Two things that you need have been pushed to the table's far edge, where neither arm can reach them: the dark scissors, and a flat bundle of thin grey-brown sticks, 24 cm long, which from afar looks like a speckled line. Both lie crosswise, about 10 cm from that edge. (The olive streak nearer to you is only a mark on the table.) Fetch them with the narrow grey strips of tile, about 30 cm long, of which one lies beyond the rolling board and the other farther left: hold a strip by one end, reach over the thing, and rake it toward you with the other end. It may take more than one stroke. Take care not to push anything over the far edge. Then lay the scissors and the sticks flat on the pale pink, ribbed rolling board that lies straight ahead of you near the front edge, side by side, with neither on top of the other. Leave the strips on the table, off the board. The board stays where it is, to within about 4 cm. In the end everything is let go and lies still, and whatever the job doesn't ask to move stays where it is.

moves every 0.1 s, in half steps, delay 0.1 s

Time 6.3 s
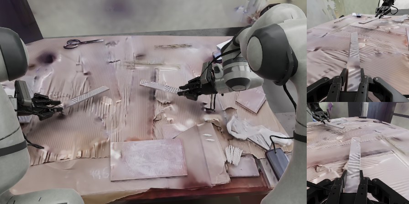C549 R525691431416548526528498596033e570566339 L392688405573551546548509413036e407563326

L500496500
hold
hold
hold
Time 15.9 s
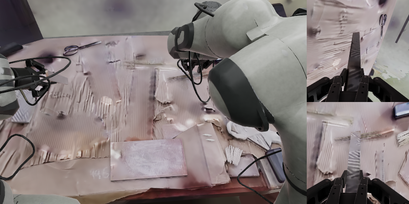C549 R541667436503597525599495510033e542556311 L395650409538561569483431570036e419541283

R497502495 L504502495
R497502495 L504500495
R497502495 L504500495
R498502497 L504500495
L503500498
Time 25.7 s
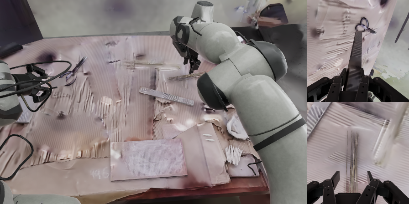C549 R540692472491599505467492594067e549598352 L396653406538560571484429569036e419541282

hold
hold
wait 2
R503508501 L500504500502504503490
R506514501 L498506501504506507490
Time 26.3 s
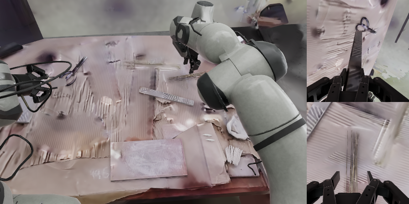C549 R540693472491599505467492594067e550598352 L396653405538560571484429569036e419541282

R508528504 L495514503509510513490
R509536506500502500500 L492522506513514520490
R507544507 L490530507516520528490
R504544507 L489530509518524531490
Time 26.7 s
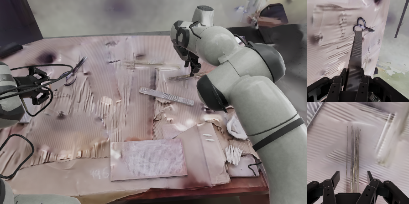C549 R542698472492600505468493595067e550600353 L395657405537560571500423564036e419541285

R501536504 L488532511521524532490
R498530504 L487532509521524532490
R498518504 L487534509520524533490
R498512504 L487530509520524533490
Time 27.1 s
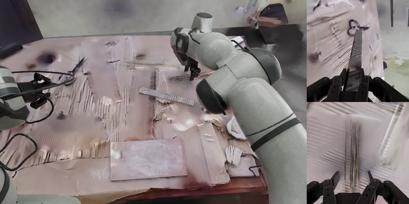C549 R542705473492600505468493595067e550604354 L393663406536559573531419550036e419543291

R499504503501500502460 L487532509521524532490
R499500503501500502460 L488534508521524532490
R498500501501500502460 L487532509520524533490
R498500501498500501460 L487532509520524533490
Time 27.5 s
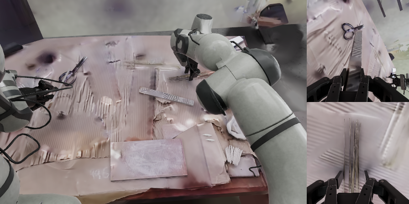C549 R543706473492600505469492595049e550605355 L391670408536557574558424530036e418545298

R499496498498498501460e506496501 L487532509521524532490
R498500501500498500468 L486534507522524533490
R500500500501500502477 L487534509521522534490
R500502500500500500478 L488532511520522533490
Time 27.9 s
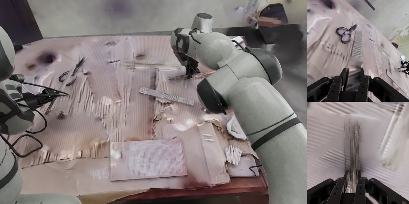C549 R542706473492600505468492595023e551604355 L389677409536555576581441504036e417548307

R500494500500500500478 L487532509520524533490
R500486500 L484532508521524532490
R500470500 L486532507521524532490
R501460497 L488534508521524534490
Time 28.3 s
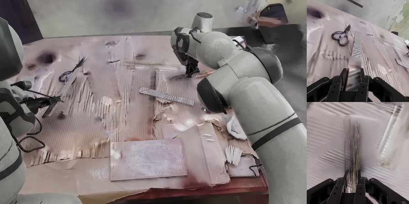C549 R542703473492599506468492594023e551602354 L387684410537552577591463481036e415552314

R501454497 L487534509521524534490
R501456497 L487532509520524533490
R502470499 L486534507518522531490
R502482499 L487536506517520529490
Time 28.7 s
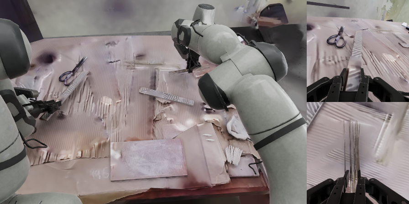C549 R542695473491599506468492594023e551599353 L385690411538551577592487463036e414557320

R502496499 L492540506515516522490
L492540506510512515490
L491534504506506508490
L495528503
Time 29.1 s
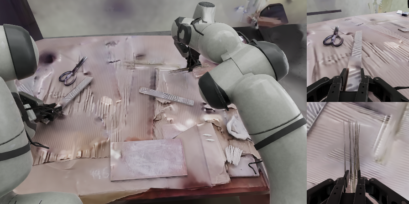C549 R542693473492599505468492594023e551598353 L384698411539551577588504452036e413562327

L499518503
L498510504
L497504502
L497502502
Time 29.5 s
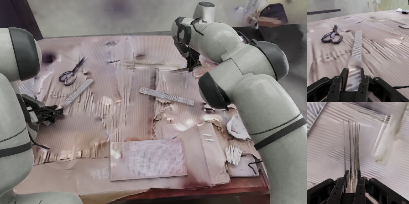C549 R542693473492600505468492594023e551598353 L384700412539550577588504452036e412564329

hold
hold
hold
hold
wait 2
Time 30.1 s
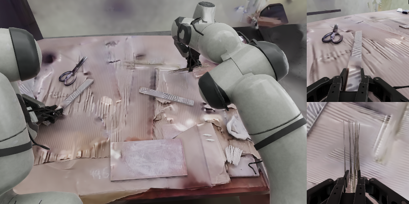C549 R542693473492600505468492594023e550598353 L384701412539550577588505452036e412565329

hold
R496500491 L500500500500500500522
R491500482 L500500500500500500522
R480498460500504500490 L500500500500500500522
R472496444 L499502498500500500515
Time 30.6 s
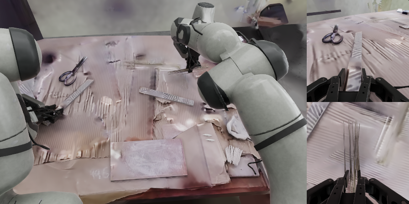C549 R541693470492600505469493595023e549595351 L384700412539550577588505452048e412565329

R464498421502506499490 L499496498500500500505
R457500411502508499490 L500488500e517496500
R456500402501508497490 L502476506497500502500e526486492
R456498402501508497490 L505470511491500504500
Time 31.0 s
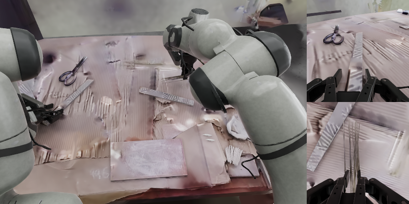C549 R532693455493600505474493596023e541583340 L383699412539550577588505453058e413564329

R459498403501508497490 L505466525481500508500
R457500401501506497490e495438436 L502464535478498510500
R457500404502506496490e502442438 L504472548470498513500
R458498405503508498490 L506482552464498515500
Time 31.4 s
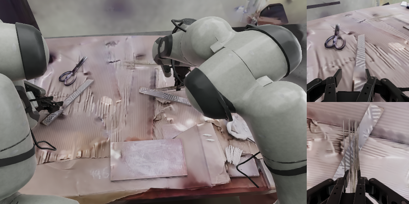C549 R522693435494600506479493598023e536571327 L384692418535562570588504452058e420560325

R458498405502508499490 L501486559462498516500
R458500405501506497490 L499486559463498517500
R457498408501506497490 L499492556463498517500
R459498410501506497490 L499488559463498517500
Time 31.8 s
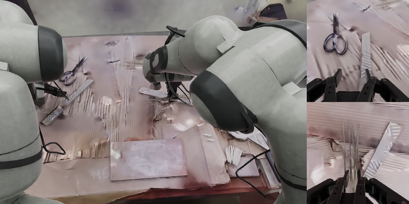C549 R512693414496600506485493599023e536562314 L385689432524583550588502453058e429563329

R459500407501506497490 L501488562464498515500
R459500407501506497490 L499490563466496513500
R458500405502506499490e521468457 L499490573472494512500
R457500408502506499490e524472460 L499490580478492510500
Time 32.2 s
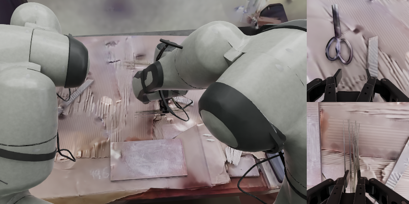C549 R502693395497600507491493599023e537557303 L386687445515594529589500454058e435573337

R462506412502504499490 L501492591486488507500
R460512416501504497490 L500494597491486504500
R465520422 L501496598495488503500e463576542
R468522430 L500496597497488502500e450582541
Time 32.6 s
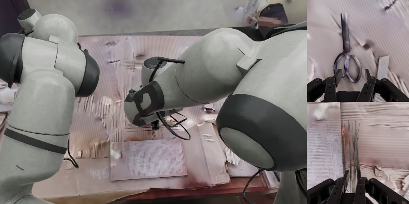C549 R494694379499600507494493600023e538554297 L387686462509597523592501461058e435586345

R476526444 L501494584500488500500
R478530452 L502496568499490498500
R482532466 L501498545500494500500
R488532475 L500496529
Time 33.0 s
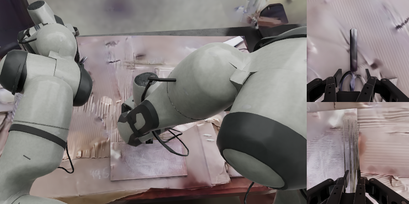C549 R489700368499600507494493600023e536554293 L388686477507597523595500468058e427600351

R493524486 L498496511
R496518491 L501496504
R498512497
R498510497e502502511
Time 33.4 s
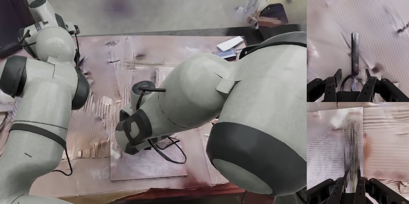C549 R488704366499600507494493600023e533556293 L387686479507597523595500468058e424604352

R498506497e504500509
hold
R499498496
R498498494
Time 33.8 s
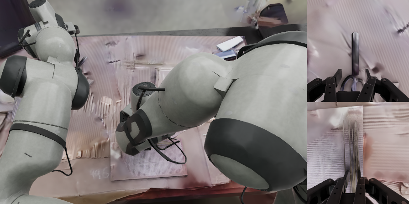C549 R488705366499600507494493600023e533557294 L387685479507597523595500469058e424604352

hold
hold
hold
hold
R500500500500502500528 L500504500
